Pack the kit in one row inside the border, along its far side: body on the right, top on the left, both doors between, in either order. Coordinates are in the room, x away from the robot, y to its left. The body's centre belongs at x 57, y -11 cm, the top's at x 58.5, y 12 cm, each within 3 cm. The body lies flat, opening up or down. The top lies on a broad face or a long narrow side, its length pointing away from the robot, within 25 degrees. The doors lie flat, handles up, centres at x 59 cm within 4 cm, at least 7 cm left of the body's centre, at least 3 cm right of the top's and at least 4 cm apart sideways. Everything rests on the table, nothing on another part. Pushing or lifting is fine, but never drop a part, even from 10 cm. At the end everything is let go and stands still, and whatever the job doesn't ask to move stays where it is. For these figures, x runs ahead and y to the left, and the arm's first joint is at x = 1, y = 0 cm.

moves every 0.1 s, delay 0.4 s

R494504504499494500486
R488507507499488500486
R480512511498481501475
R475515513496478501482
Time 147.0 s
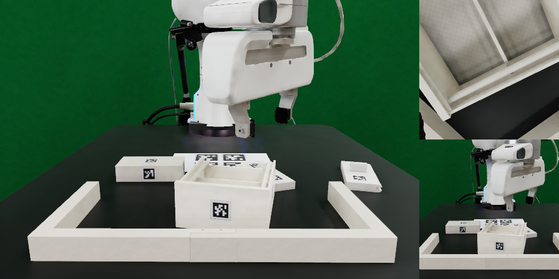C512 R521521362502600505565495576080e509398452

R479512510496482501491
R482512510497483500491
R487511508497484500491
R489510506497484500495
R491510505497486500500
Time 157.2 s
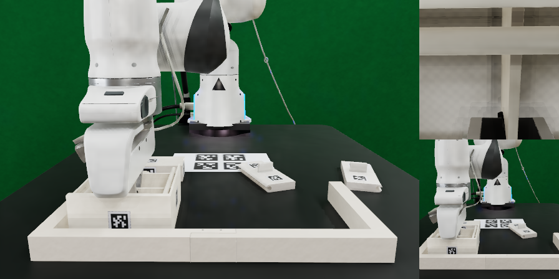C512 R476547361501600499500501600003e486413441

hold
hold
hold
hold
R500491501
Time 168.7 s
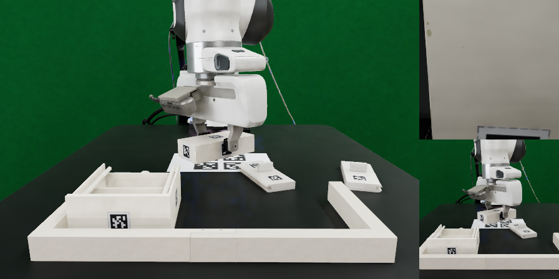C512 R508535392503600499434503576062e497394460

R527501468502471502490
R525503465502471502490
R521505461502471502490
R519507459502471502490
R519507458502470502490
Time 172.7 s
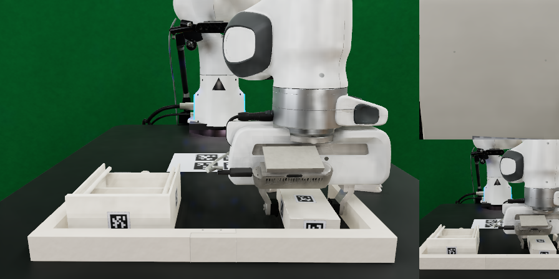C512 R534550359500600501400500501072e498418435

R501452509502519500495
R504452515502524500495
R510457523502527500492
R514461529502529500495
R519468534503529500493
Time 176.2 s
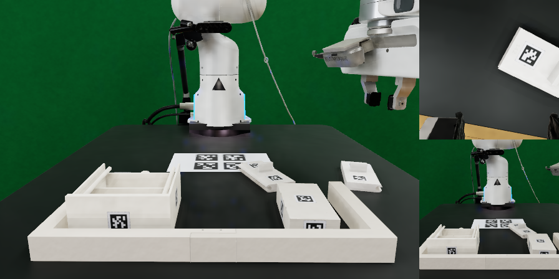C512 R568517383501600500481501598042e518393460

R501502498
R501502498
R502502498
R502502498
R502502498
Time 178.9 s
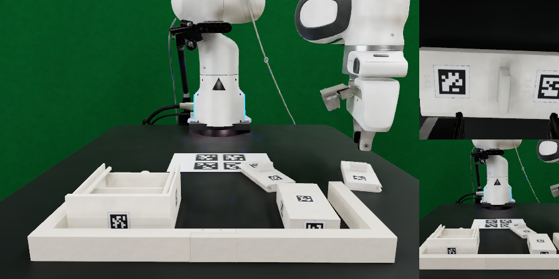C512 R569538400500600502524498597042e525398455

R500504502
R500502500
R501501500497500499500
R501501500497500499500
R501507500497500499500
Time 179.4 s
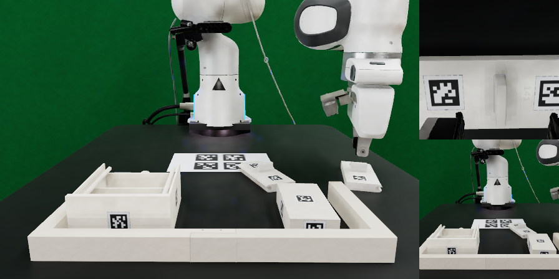C512 R569540401499600502528498596042e526399454

R501514501
R500519501
R500523501
R500521500
R501518498
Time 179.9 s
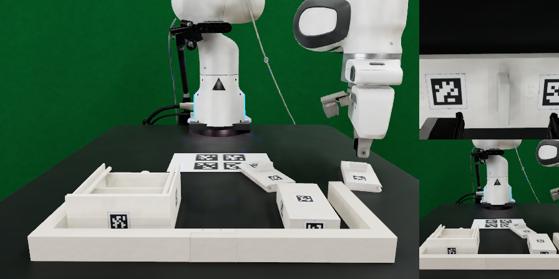C512 R570541400500600500528500596042e526400453

R502512496499500500492
R503507495499500500492
R503504495499500500491
R503502495499500500494
R503501495499500499491
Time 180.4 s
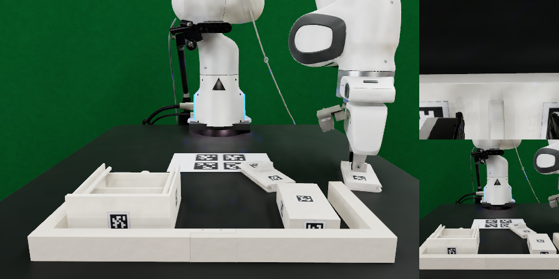C512 R569548402500600500528500596038e528403450

R503501495499500499493
R502501496499499499474
R502502497500500500477
R501502498500500500491
R500502499500500500494
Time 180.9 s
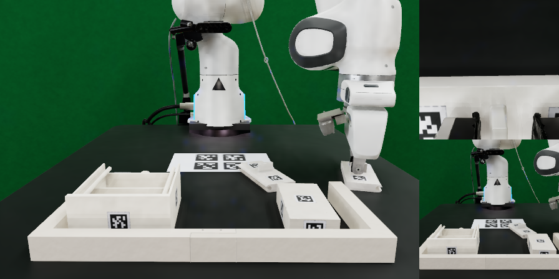C512 R569549401500600500528500596024e529404449

R500502499500500500494
R499502500501500500494
R499496500
R499491500
R499482500
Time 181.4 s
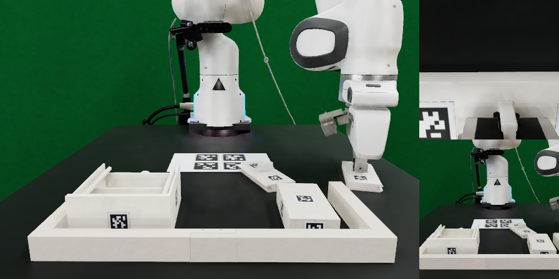C512 R570549400500600499528501596007e529404449

R499473501
R499466502
R497461503
R496466505
R495474507
R494482510
R493487512
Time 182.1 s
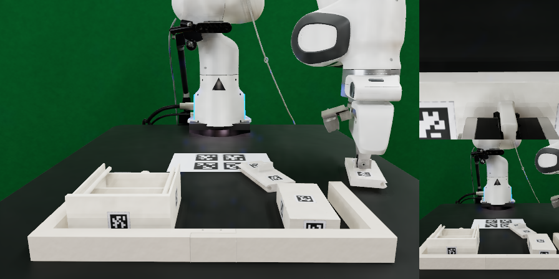C512 R571545399501600498529501596007e527403449

R493489512
R493488511
R494488509
R496490505
R498493503
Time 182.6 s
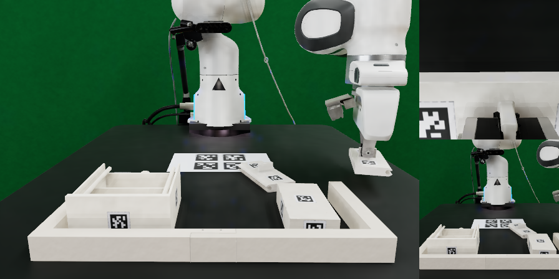C512 R571541398501600499529501596007e526400453

R499497501
hold
R501503499
R501503498
R502503498
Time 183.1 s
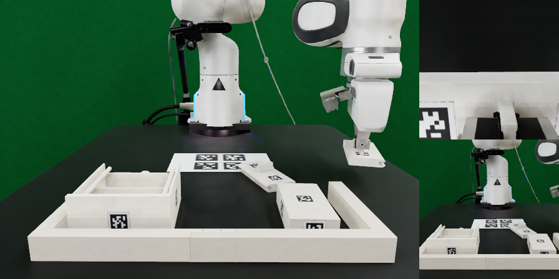C512 R569538401500600500528500596007e525398455

R502503498
R502503498
R502503498
R502503498
R502503498
R502503498
R502502497
R502501497
R501500497
R501500498
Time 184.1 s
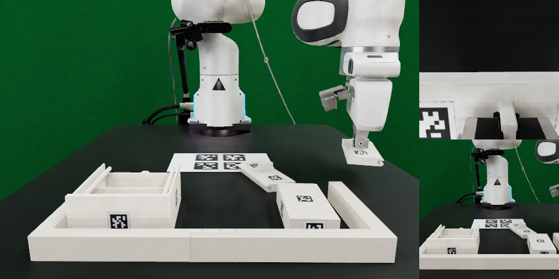C512 R569538401500600500528500596007e525397455

hold
hold
hold
hold
R493498495499499500494
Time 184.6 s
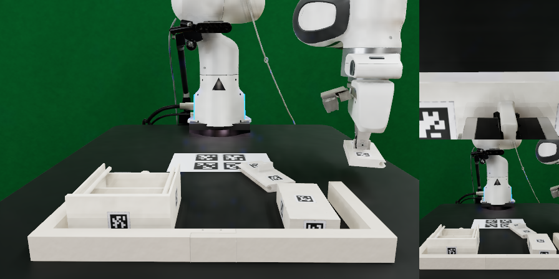C512 R570538400500600500528500596007e524398455

R486496489499498500494
R474493480499496500494
R465491473499494500494
R463490472500494500494
R462489472500494500494
R464488474501493501494
R465488474501493501494
R475490482502494501494
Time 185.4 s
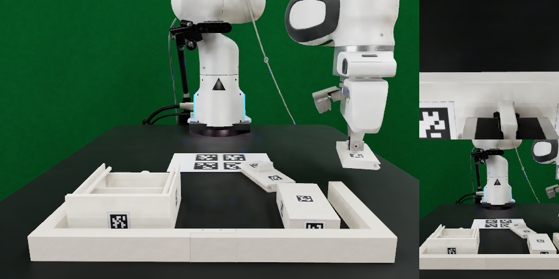C512 R561537393501600499524501597007e521398454

R475490481502494501494
R473491480502494501494
R469492476501493500494
R475494481501495500494
R474496480502495500494
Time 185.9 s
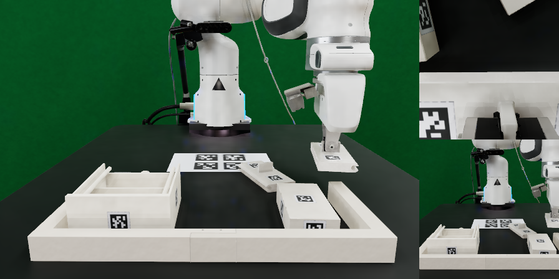C512 R548534383501600498518502598007e515398452

R473499478502494500494
R470499474502494500494
R477500479502495500494
R475502477502495500494
R473504476502494499494
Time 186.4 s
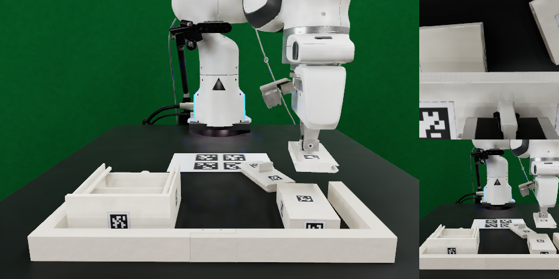C512 R537532375500600498511502599007e510399451

R469504472502493499494
R475504478502495499494
R477513479502496500494
R480520481502497500494
R482524481502497500494
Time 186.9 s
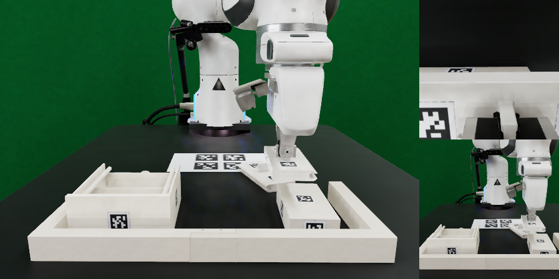C512 R526532366500600498505502600007e506401448

R484522484
R488522488
R493521492
R496519495
R497517496
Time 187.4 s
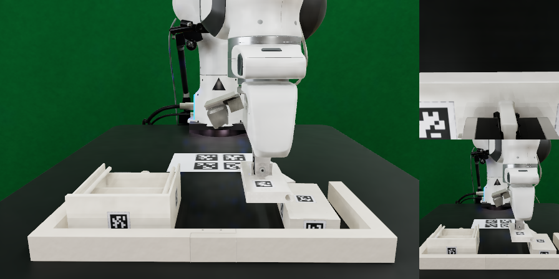C512 R518538359501600499502501600007e502407443

R497514496
R498511496
R498510496498498502494
R499510496498498502494
R499511496498498502494
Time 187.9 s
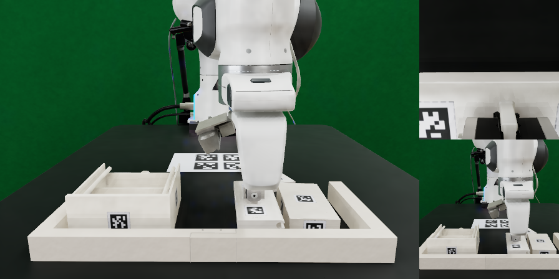C512 R517545358502600501502499600007e500412439

R499509496499498502494
R499507496499498502494
R499504496498498502494
R499503497498498502494
R499503498498498502494
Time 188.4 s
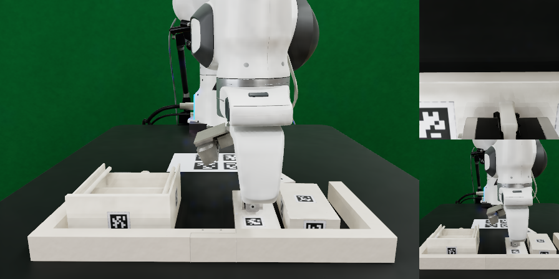C512 R516548358502600501502499600007e500414437

R499503498499498502494
R500502499
R500502499
hold
hold
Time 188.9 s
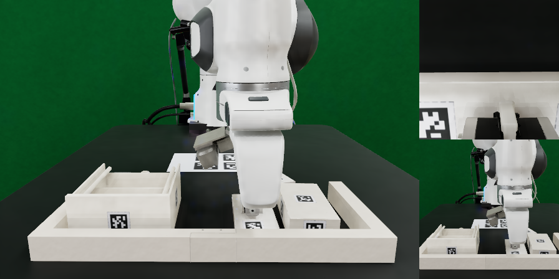C512 R516548358502600500501500600007e500415437

hold
hold
R501501501500501500514
R501501501500501500510
R501501501500501500507
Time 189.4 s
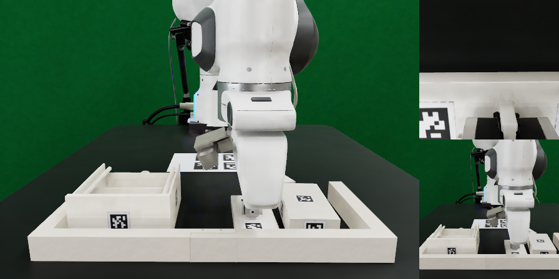C512 R516549357501600500500500600007e500415437

hold
hold
hold
R500490500
R500482500
R501463503500498500500
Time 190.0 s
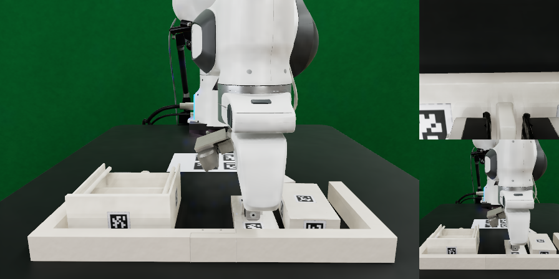C512 R516549357501600500501500600017e500415437

R502445507500495500500
R505444523501492500507
R507451542502490500507
R507463554503490500500
R507477563503490500507
R508485565503490499507
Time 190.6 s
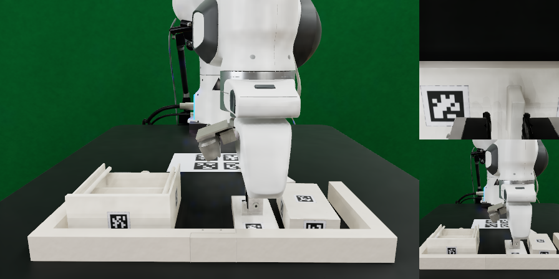C512 R518541355500600497499503600019e501411439

R508490563501489499500
R508492563501489499506
R507492562500489499506
R506492560500489500500
R502490546499491500500
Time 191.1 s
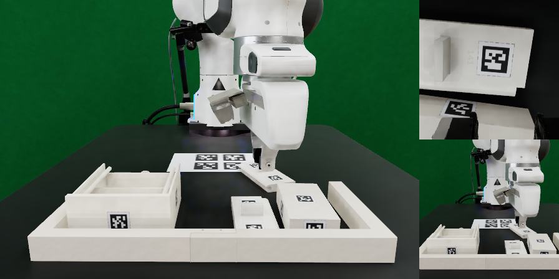C512 R522536371500600500488500599029e503402448

R501492540499492501500
R500493535499492501500
R500496533499493501500
R501496531499494500500
R500496527499495501500
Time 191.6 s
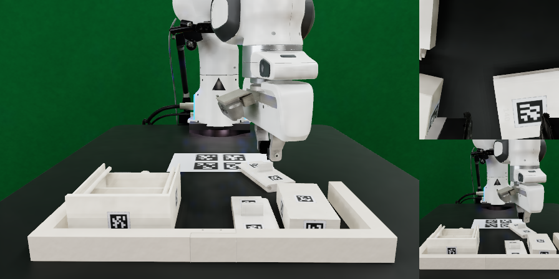C512 R526537387501600500479500598034e504397453

R499494523499496501500
R498495518499496501500
R497496515499497501500
R497497513499497501500
R497499512499497501500
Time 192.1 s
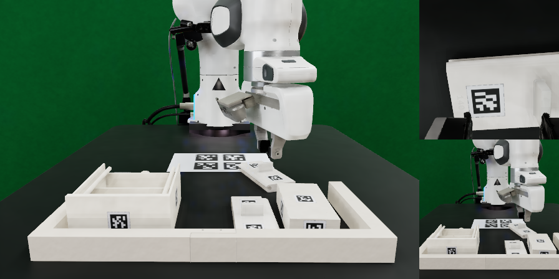C512 R528540395502600501473500596034e505396455

R497501512
R498500510
R498499509
R498498507
R498497506
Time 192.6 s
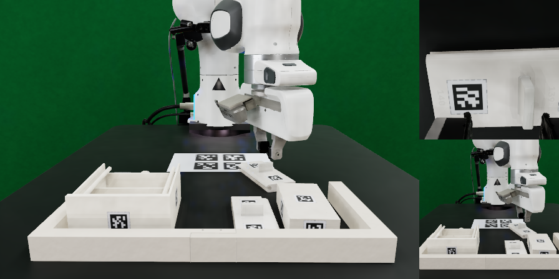C512 R528541397501600500470500595034e505396455

R498497506
R498497506
R498497506
R498497505
R498496503
R498495501
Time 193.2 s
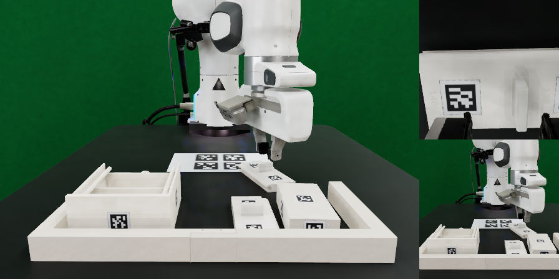C512 R528541398501600500469501595034e505396455

R499495500
R499496500
R499498500
hold
hold
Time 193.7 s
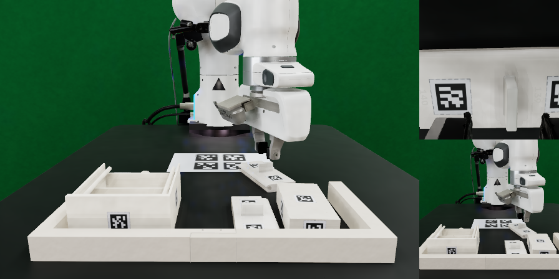C512 R528541399501600500469501595034e506396455

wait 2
R501507503501499501500
R502513505
R502520505
R503525503
R504526500
R503526498
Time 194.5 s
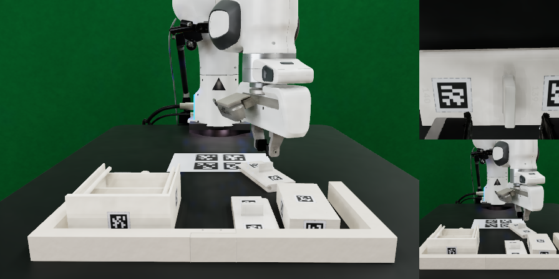C512 R527540400500600499469501595034e506395456

R503520495
R503516493
R503512491499499499494
R503510491499499499494
R503509492499499499490
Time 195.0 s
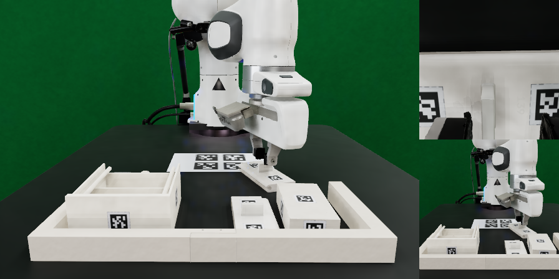C512 R527546403499600500468499595034e508397453

R503509492499500499493
R503509492500500499474
R503509493500500499477
R503508494500500499491
R503508496500500499495
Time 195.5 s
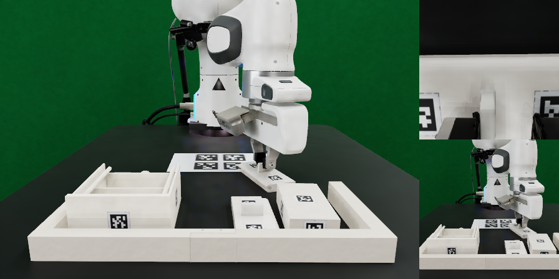C512 R527547403500600500468500595023e508399451

R502508497500500499495
R502508498501500499495
R502502499
R502497499
R502488500
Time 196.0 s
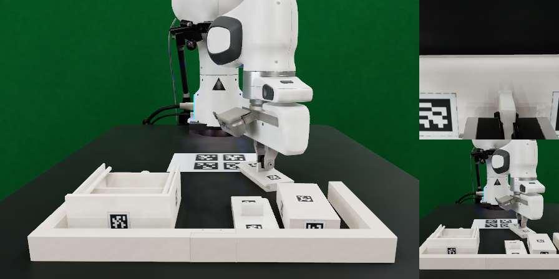C512 R528547401500600499468501595006e508399451

R501479500
R499472501
R495466502
R493469503
R492475506
R492482509
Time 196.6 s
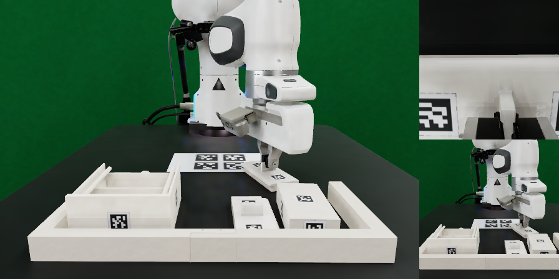C512 R530546400502600499469501595006e507399451

R493486511
R493488512
R493488509
R495489505
R497492501
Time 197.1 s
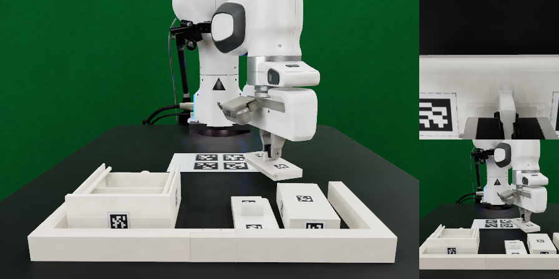C512 R530541399502600499469501595006e506396455

R499496499
hold
R501502498
R501503499
R501503499
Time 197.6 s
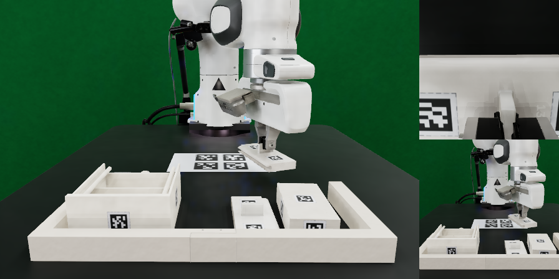C512 R528538401500600500468500595006e505393459

R501503499
R501503499
R501503499
R501503499
R501503498
R501502498
R501501497
R501501497
R501500497
R501500497
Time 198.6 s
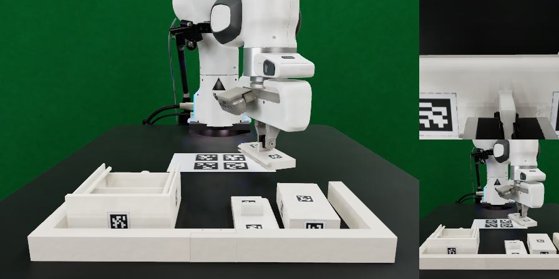C512 R528538402500600501468500595006e506393459

R501500498
hold
hold
hold
hold
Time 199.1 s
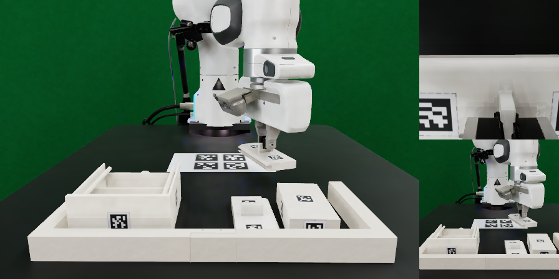C512 R528538401501600500468500595006e505393459

R495498492499502500495
R490496484499504500495
R483494472499507500495
R476494464500509500495
R472495462501509501495
R471496460502509501495
R472497459502509500495
R472498458502509500495
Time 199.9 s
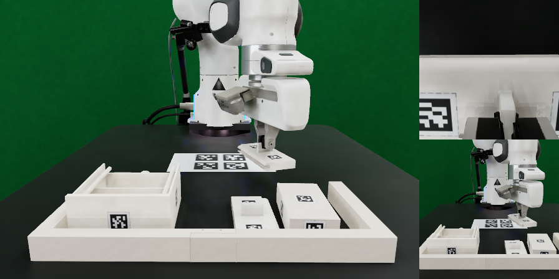C512 R525536395501600498474502596006e504394458

R479500469502507500495
R479502469502507500495
R478503467503508500495
R474503462503509501495
R479503469502507501495
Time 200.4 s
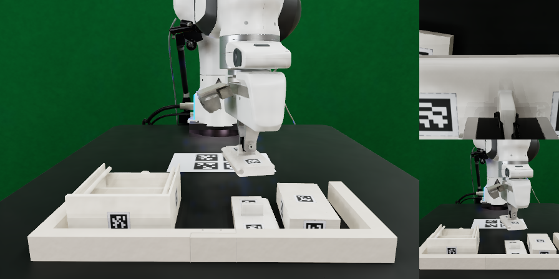C512 R516534380501600498486503599006e501397455

R478507467502507501495
R478510467502507500495
R478512466502507500495
R480511471502506500495
R486517480502504500495
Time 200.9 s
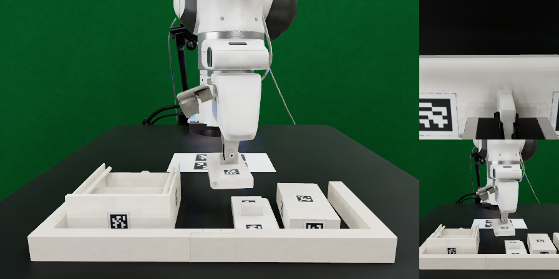C512 R509534368501600498494502600006e498401449

R491520489502503500495
R495521494
R496519496
R497515496
R497511496
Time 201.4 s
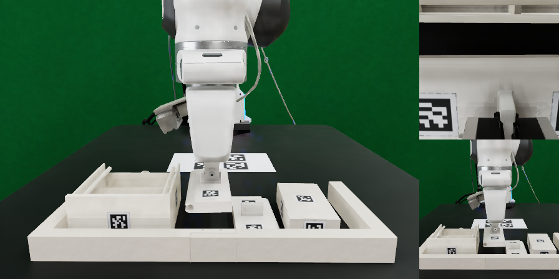C512 R503539359501600498500502600006e495407444

R497510496
R497509496
R497510497
R498509497
R498507497
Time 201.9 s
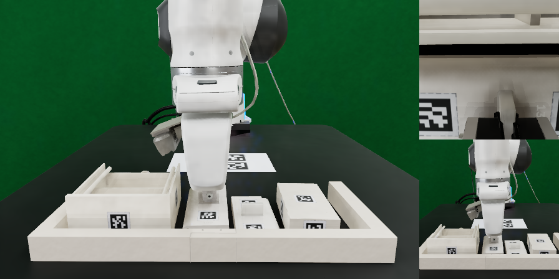C512 R503545359503600500501500600006e494411440

R498504497
R498503497
R498503498
R498503498
R498503498
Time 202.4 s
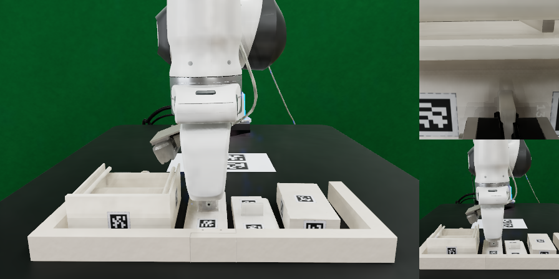C512 R503547359503600500501500600006e494413439

R499503499
R499502500
R499502500
R499502501
R499502501
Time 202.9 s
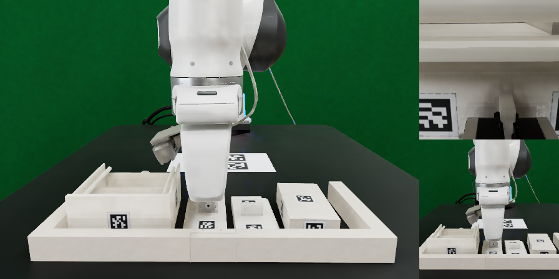C512 R502547358501600499501501600006e494413439

R499502501
R499502501
R499502501
R499502501
R499502501
R499502501
R499502501501500500514
R499502501501500500511
R499501501500500500507
R501497498
R501495498
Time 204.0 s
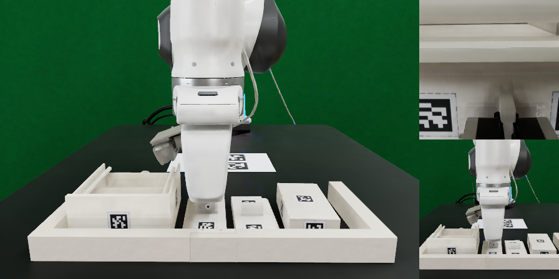C512 R502547358501600499501501600009e494413439

R501495498
R502484498
R502474498
R502453502500499500521
R502434507500499500521
R502421520502500500540
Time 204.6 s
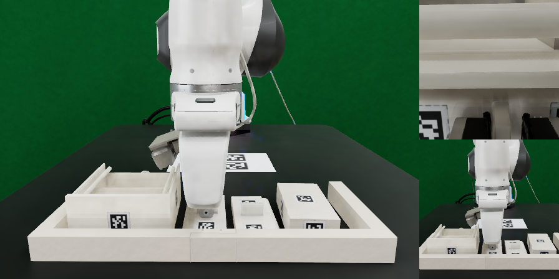C512 R502549358501600500501500600016e494413439

R502417534502500499531
R501437537503499499530
R501452540503498499515
R501465540503498499507
R502477534503498498500
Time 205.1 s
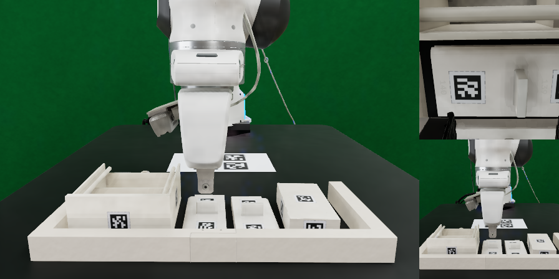C512 R502532356500600497502503600065e495406445

R502484527503499498500
R502489522503499498500
R502491518503499498500
R503492516503498498500
R503491515503498498500
